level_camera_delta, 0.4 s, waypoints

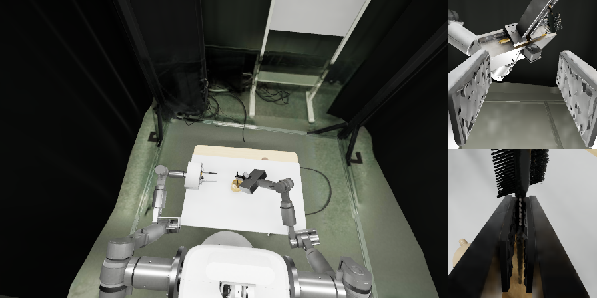R 101 1188 444, -63 65 42, 65 16 74, 4. L -43 1137 424, 100 0 -8, 8 1 100, 42. Camera 1320, 1 88 48, 100 -1 0

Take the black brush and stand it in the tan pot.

R499512502498500499496 L501499499500500500499
